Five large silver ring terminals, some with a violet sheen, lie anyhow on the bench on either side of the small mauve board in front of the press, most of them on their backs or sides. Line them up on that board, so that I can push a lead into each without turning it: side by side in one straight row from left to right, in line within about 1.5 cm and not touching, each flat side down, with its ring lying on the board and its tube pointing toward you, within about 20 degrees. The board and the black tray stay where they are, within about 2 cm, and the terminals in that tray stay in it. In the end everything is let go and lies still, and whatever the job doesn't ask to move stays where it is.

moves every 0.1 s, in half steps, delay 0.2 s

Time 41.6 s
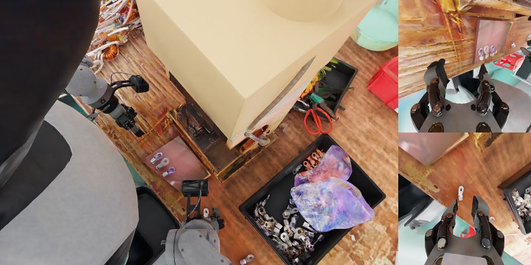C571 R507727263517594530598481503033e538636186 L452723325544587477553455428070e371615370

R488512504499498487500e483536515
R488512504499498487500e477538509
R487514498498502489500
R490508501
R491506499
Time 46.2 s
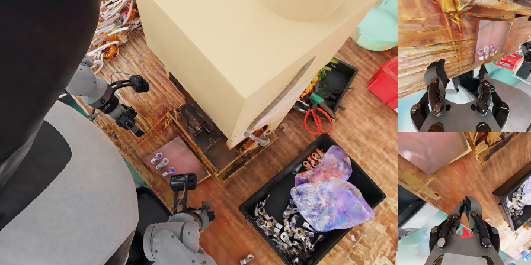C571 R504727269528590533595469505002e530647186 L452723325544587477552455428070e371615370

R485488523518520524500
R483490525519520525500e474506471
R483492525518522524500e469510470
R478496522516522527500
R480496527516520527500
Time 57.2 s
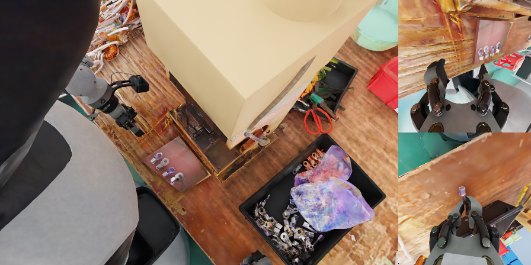C571 R537736235482594529465466588001e528621164 L452723325544587477552455428070e371615370

R504464498
R504464498
R502478497
R502492497
hold
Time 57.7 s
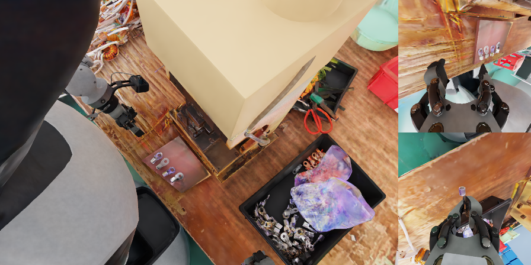C571 R537729235482594529465466588001e530615164 L452723325544587477552455428070e371615370

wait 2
R500500500496522507507
R500500500491546513500
R501500498487566520500
R501500498482580524500
R503500499481584526500
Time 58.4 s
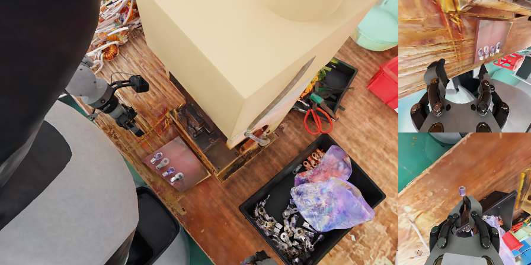C571 R537728235482594529491469595002e530614164 L452723325544587477552455428070e371615370

R499500502482584527500
R498500499482584527500
R501502498481584526500
R501502498484570521500
R502500501489554517500
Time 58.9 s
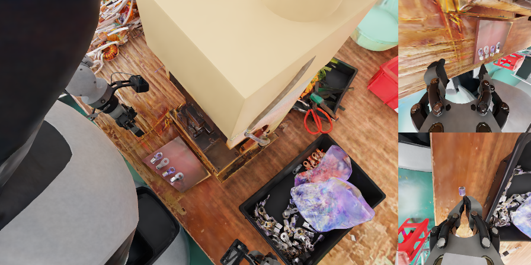C571 R537728235481594527568493573002e530614164 L452723325544587477552455428070e371615370

R483492511489532517500
R470484523491514518500
R453482546492510523500
R450486551490514527500
R442490558491514528500
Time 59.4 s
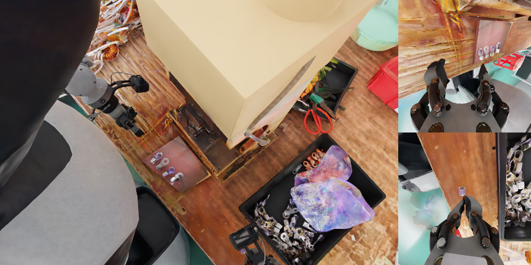C571 R532726236473594522589516543002e529618164 L452723325544587477552455428070e371615370

R445492554490514527500
R466496537494508516500e487554516
R467500538493508514500e487556523
R451502542486512524500
R464500536493506517500
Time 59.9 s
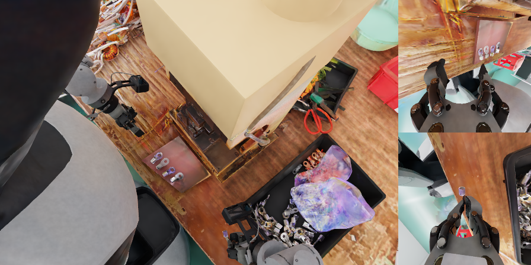C571 R520725246456588516587538531002e527633168 L452723325544587477552455428070e371615370

R467502536492506516500
R453506538485512523500
R462504535493508517500
R465508534492506516500
R454516537484508521500e509534552
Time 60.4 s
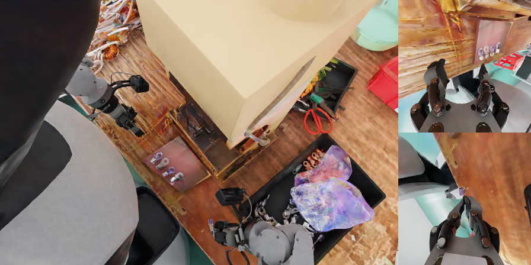C571 R510725253442581511581556518002e525645176 L452723325544587477552455428070e371615370

R462512535490506515500e516516542
R473520526491504511500
R468530529487506516500
R469534525491504513500
R483534518496502507500e508510534
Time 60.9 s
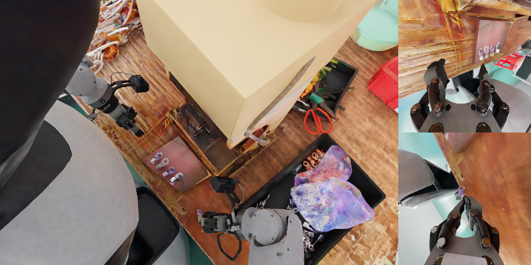C571 R501730261431572506573569506002e526651186 L452723325544587477552455428070e371615370

R494526508e516496523
R501518503
R501510503
R499508502
R501506503e514490507
